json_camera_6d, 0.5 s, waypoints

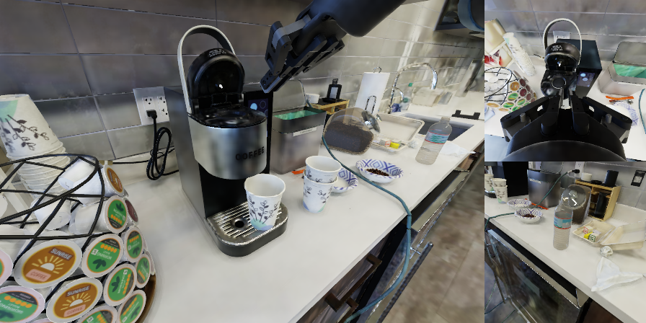R 49 -123 286, -48 32 82, 76 -31 57, 12. Camera 397, 0 -88 -47
{"arm": {"position": [0.049, -0.123, 0.286], "rotation": [-0.434, -0.896, 0.095, 0.764, -0.310, 0.565], "gripper": 0.012}}

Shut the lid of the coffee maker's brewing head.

{"arm": {"position": [-0.027, -0.222, 0.304], "rotation": [-0.476, -0.855, 0.205, 0.775, -0.298, 0.558], "gripper": 0.000}}
